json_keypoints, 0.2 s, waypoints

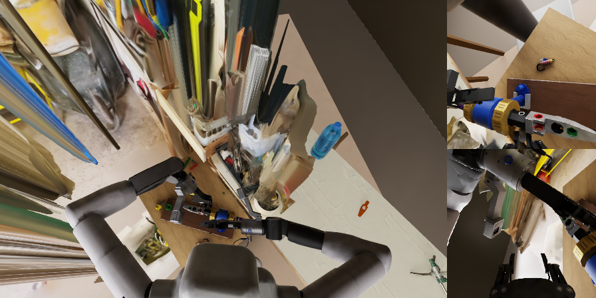R 253 81 183, 3 98 -19, 34 -19 -92, 44. L 347 84 98, -21 -47 -86, 13 86 -50, 11. Camera 37 12 1202, 47 2 -88, 5 -100 1
{"right": {"points": [248.7, -36.7, 205.8, 241.8, 87.1, 212.6, 263.4, 75.0, 153.5]}, "left": {"points": [373.0, 140.6, 201.3, 349.3, 97.7, 90.6, 345.4, 71.0, 106.2]}}

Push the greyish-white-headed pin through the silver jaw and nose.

{"right": {"points": [248.8, -36.7, 206.1, 241.9, 87.2, 212.7, 263.6, 74.9, 153.5]}, "left": {"points": [371.6, 140.8, 201.2, 347.1, 93.0, 93.4, 344.6, 75.9, 103.5]}}
